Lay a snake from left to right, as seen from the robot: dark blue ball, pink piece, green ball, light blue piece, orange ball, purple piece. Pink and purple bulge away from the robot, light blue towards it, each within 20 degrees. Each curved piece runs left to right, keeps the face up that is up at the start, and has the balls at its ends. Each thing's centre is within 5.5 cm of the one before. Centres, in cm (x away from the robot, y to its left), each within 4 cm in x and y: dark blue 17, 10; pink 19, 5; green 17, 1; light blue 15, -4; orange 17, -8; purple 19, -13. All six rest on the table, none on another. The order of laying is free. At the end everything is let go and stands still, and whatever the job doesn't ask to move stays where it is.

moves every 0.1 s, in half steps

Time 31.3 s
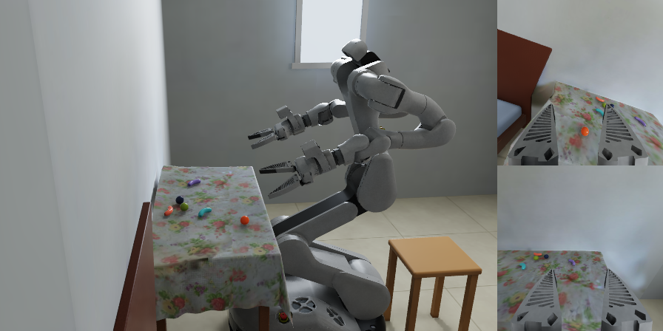C520 R500663764407536490489499599119e664621761 L513659634406533490479469593119e675622667

L472508497497506494460
L446518496494512485460
L426512500492516483460e384646403
L419508501490518483472e351640389
L430504500487518487482
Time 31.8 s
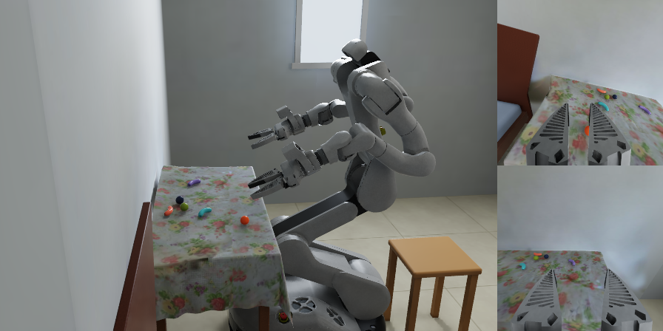C520 R500663764407536490489499599119e664621761 L503666634411546497484476596051e655647651

L432508501488520485500
L431520503486524476500
L440524496481524472500e363452262
L444534494478528463500e349416260
L453540487474530457500e332384265
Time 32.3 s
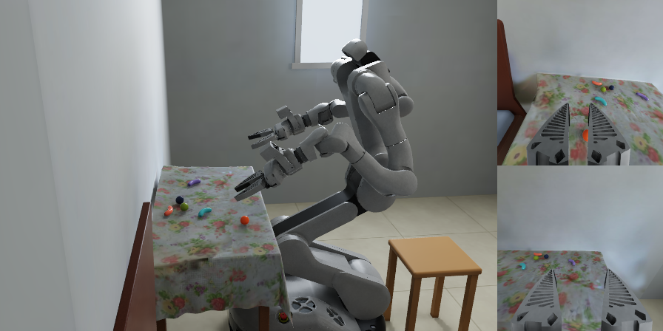C520 R500663764407536490489499599119e664621761 L489671640420559509500484599047e627649618

L458540483471532455500e323348278
L469542474469532452500e328318304
L478538463467530454500e339304348
L486528458468524462500e362316399
L484510462473520473500e387354448
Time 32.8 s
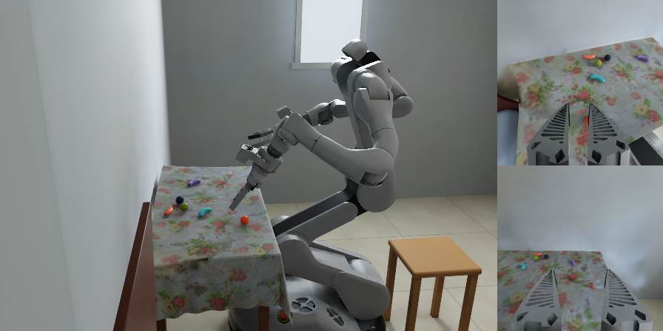C520 R500663764407536490489499599119e664621761 L488684643449585515524497597047e593618586

L491506487480520476500
L490498497482520478500
L493498505484522480500e399412505
L491490505484522482500
L495488510486522480500
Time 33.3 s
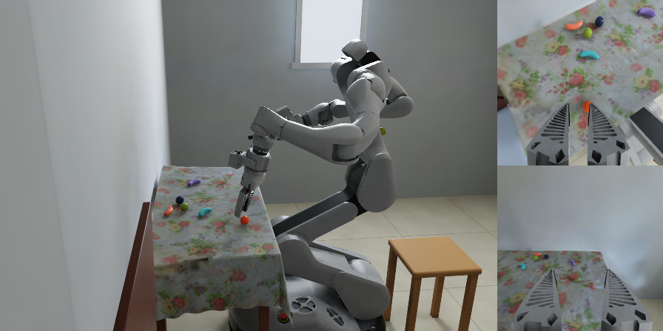C520 R500663764407536490489499599119e664621761 L494691645474596510542501591047e571599586

L491488513488522483500
L485484510491514491500
L489486513493512493500
L501500512493512489500
L495494510495512491500
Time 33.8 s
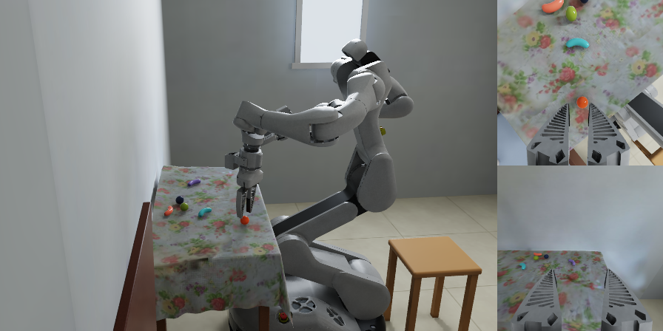C520 R500663764407536490489499599119e664621761 L497694648491600505555501584047e553586593

L489490507495510493500
L491492507496508496500
L493494507496508496500
L501500506495508493500
L499498506495508493500
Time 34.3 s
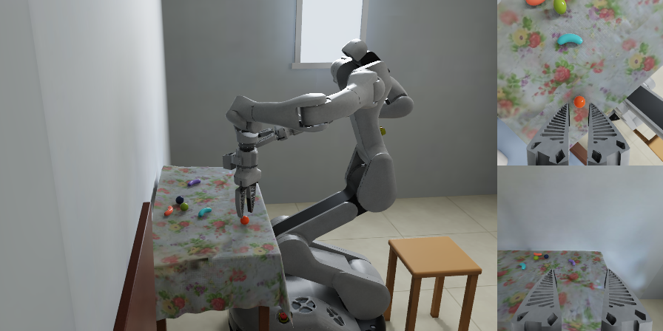C520 R500663764407536490489499599119e664621761 L498694650498600502560500580047e546577599

L495498506496506496500
L494496501
L496498500e495486508
Le498488504
L494496501
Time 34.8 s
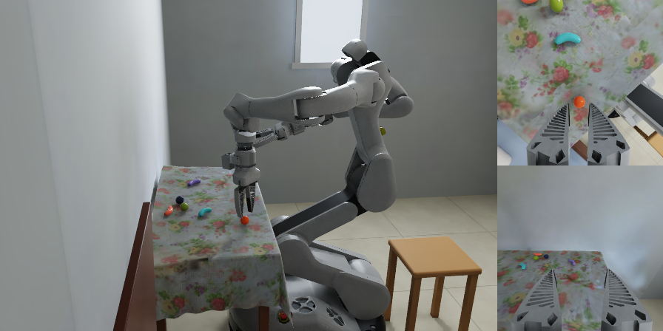C520 R500663764407536490489499599119e664621761 L497694650501600500562499579047e543573602

hold
hold
hold
hold
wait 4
L500514500
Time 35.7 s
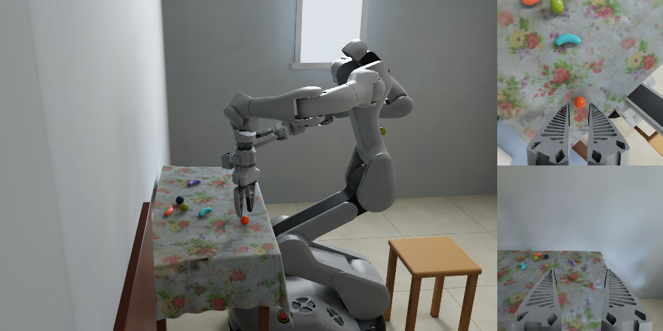C520 R500663764407536490489499599119e664621761 L497694650500600500562500578047e543573602

L498526498
L502522500
L502518502e493484511
L498518502e491476513
L487506505
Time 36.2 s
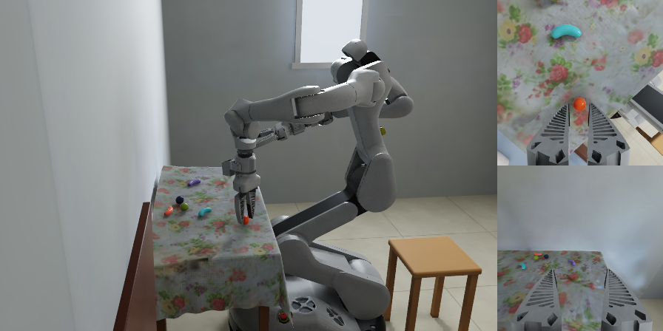C520 R500663764407536490489499599119e664621761 L497700650501600500562500578047e542572604

L492504503
L500510500
L502514500e493482513
L502514500e490476517
L487498505
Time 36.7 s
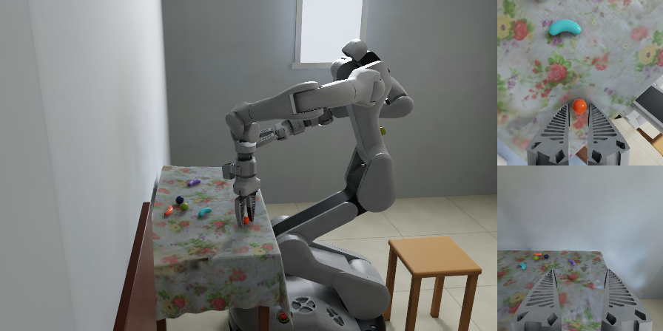C520 R500663764407536490489499599119e664621761 L498703649501600500562499578047e541570606

L490498503
hold
Le497490508
Le497490508
L494494501
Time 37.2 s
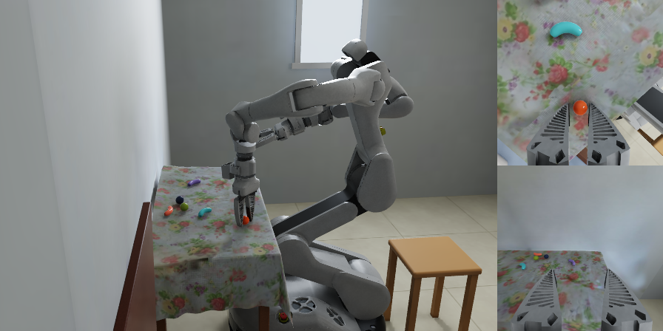C520 R500663764407536490489499599119e664621761 L497703650500600500562500578047e540569607

hold
hold
hold
L502502500500500500477
L502502500500500500477
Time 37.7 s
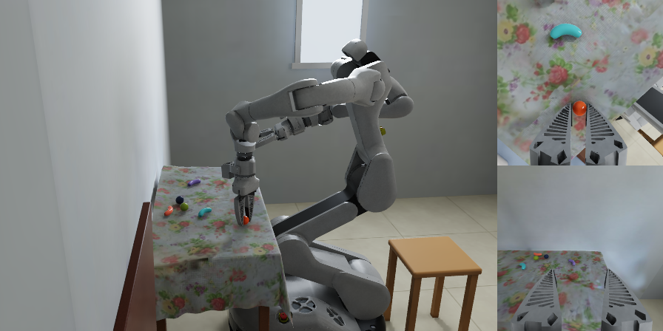C520 R500663764407536490489499599119e664621761 L497703650500600500562500578033e540568607

L502500500500500500491
L500500500500500500494
L500500500500500500494
L500500500500500500494
L500492500500500500504
L500484500
L500468500
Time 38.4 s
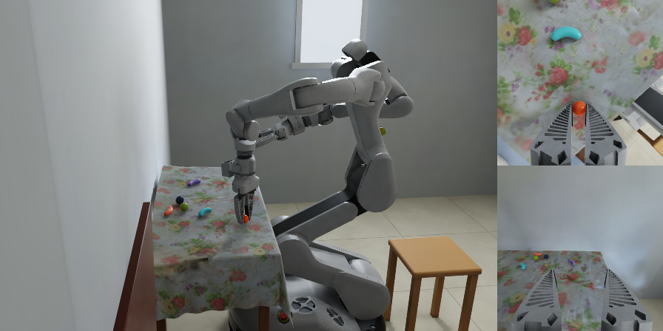C520 R500663764407536490489499599119e664621761 L497701650500600500562500578031e540567607

L502456498e505454511
L488450515498510500500e495448528
L468444539500520502500
L462462550500524502500
L466478557500524500500
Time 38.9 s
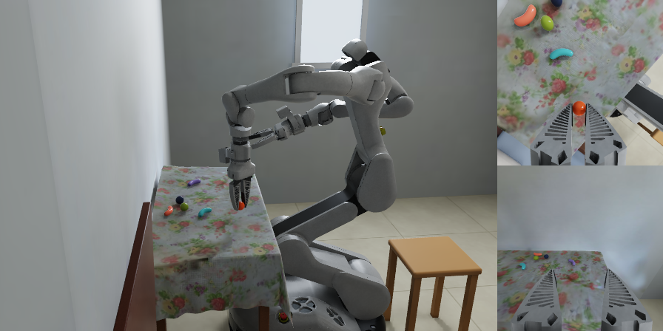C520 R500663764407536490489499599119e664621761 L492690657500600500571500570031e538559614

L467486561498524500500e468472573
L484494536498514500500e481466560
L469488541500516502500
L460488556500520502500
L461492566500524500500
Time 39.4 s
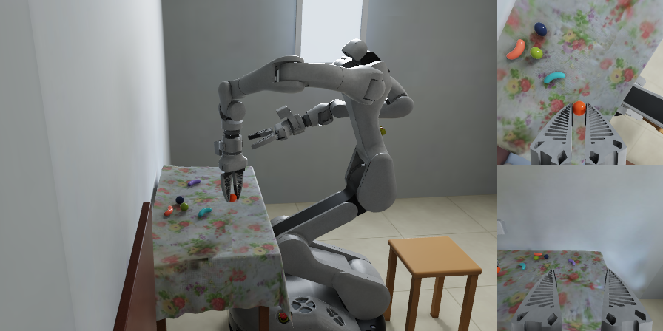C520 R500663764407536490489499599119e664621761 L485688668500600500581500559031e532555627

L484498540500514500500e488482559
L481500542500514500500e491480563
L462492556500520502500
L458494570500524502500
L478502540498514500500
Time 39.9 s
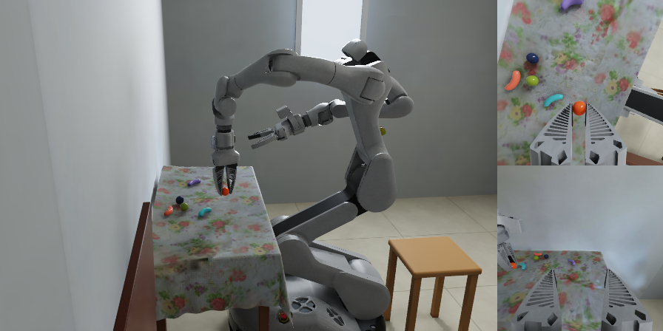C520 R500663764407536490489499599119e664621761 L478688682500600500590500544031e529553645

L480506540500514500500
L470506551500520500500
L464506569500524500500e497518582
L479504542500514500500
L479506544500514500500
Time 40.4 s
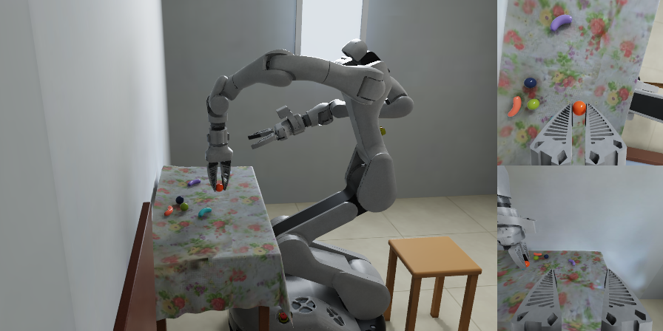C520 R500663764407536490489499599119e664621761 L471689693500600500595500531031e528556659

L470510551498520500500
L467512567500524500500
L481510546500516500500
L486514537500514500500
L484518533500516500500
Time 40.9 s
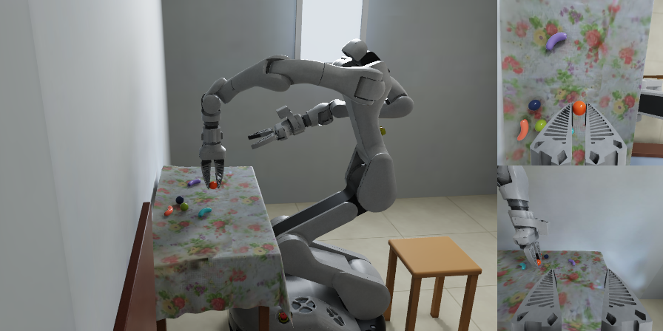C520 R500663764407536490489499599119e664621761 L464691704500600500599500516031e529563672

L486518533500514500500
L494524517500508500500
L499528508e494526495
L502526500e491524489
L508524499
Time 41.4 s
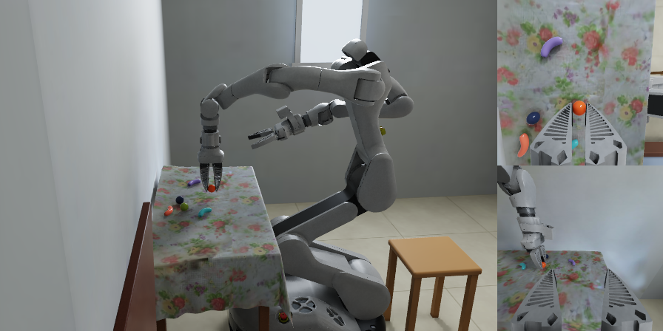C520 R500663764407536490489499599119e664621761 L463695707499600500599501510031e529570675

L504518498
L500508500
L498508500
L498512500
L500514502
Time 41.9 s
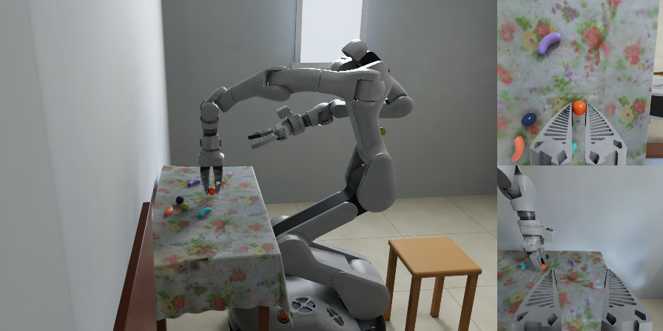C520 R500663764407536490489499599119e664621761 L463698707500600500599500511031e528572675

L500512502
L498506500
Le497508492
Le497506492
L506504499
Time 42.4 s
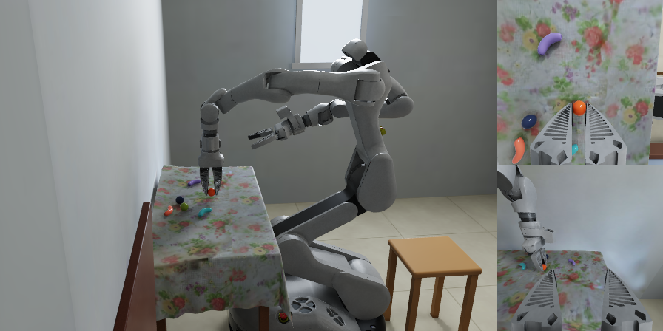C520 R500663764407536490489499599119e664621761 L463700707500600500599500511031e528573674

L504504498
hold
hold
hold
hold
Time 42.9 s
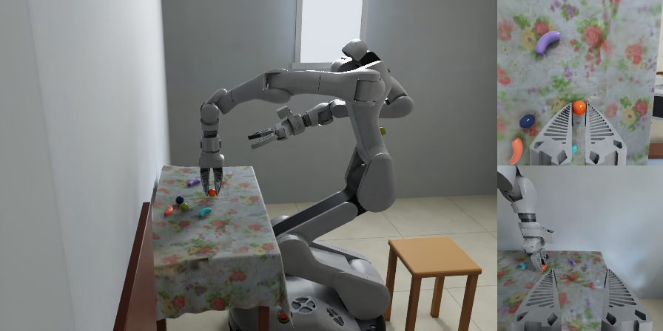C520 R500663764407536490489499599119e664621761 L463700707500600500599500511031e528574674

hold
L500502500500500500509
L502504500
L502508500
L500512500
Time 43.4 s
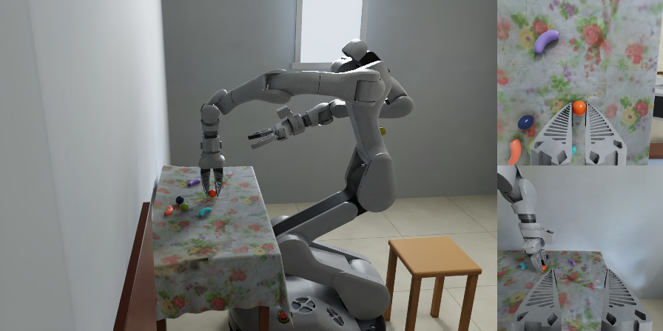C520 R500663764407536490489499599119e664621761 L464701707500600500599500511032e528574674

L498510500
L498506500
L498506502
L498504502
Le497506494
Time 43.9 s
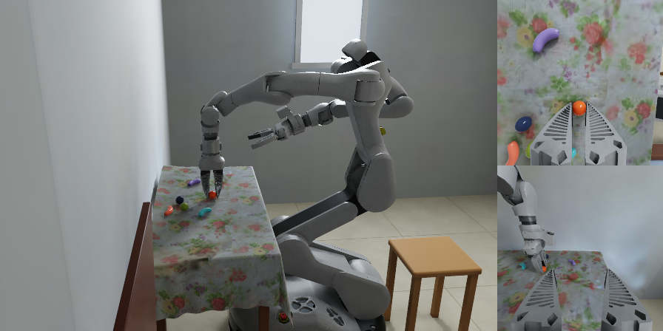C520 R500663764407536490489499599119e664621761 L463702707500600500599500511032e528575674

Le497504492
L504504498
hold
hold
L500500498500500500516
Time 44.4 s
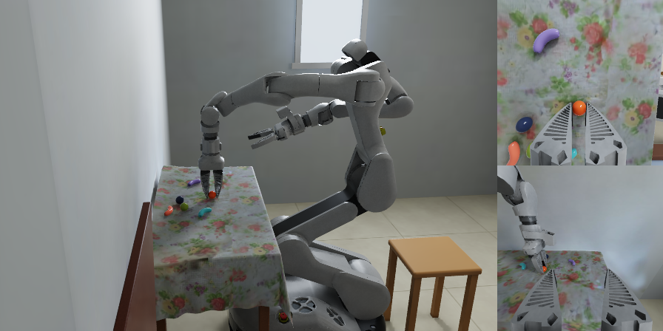C520 R500663764407536490489499599119e664621761 L463703707500600500599500511034e528576674

L500500498500500500516
L500500500500500500510
hold
hold
hold
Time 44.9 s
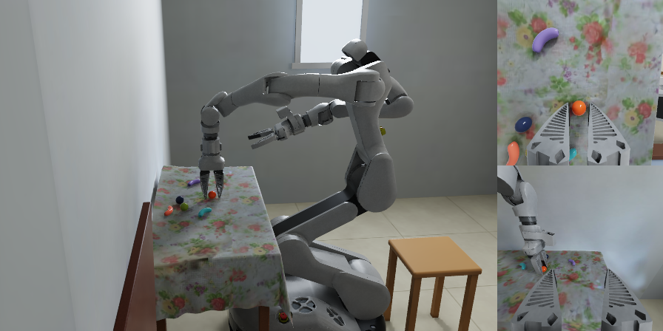C520 R500663764407536490489499599119e664621761 L463703707500600500599500511046e527576673

hold
L500492500
L500484500
L500466500
L500454502
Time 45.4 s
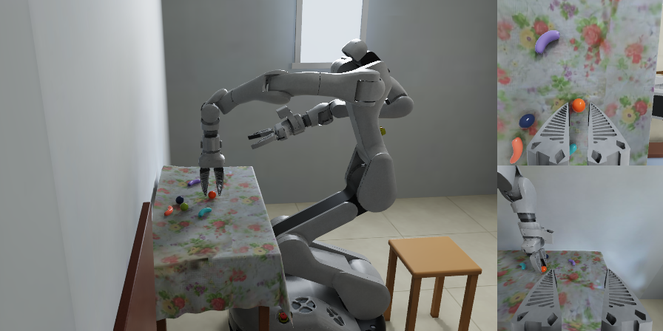C520 R500663764407536490489499599119e664621761 L464699707500600499599500511046e527573672

L485444494501504506500
L469442487503510510500
L448456476502514514500
L435470473504516515500e493488457
L431480466502514514500e492500461
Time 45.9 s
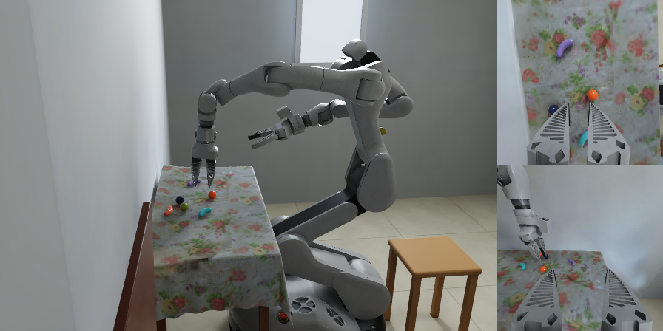C520 R500663764407536490489499599119e664621761 L452688702490599501599510501046e526566664

L464492480503508506500
L466500482501508506500
L452504481501510510500
L452506477501510510500
L462506480501510508500
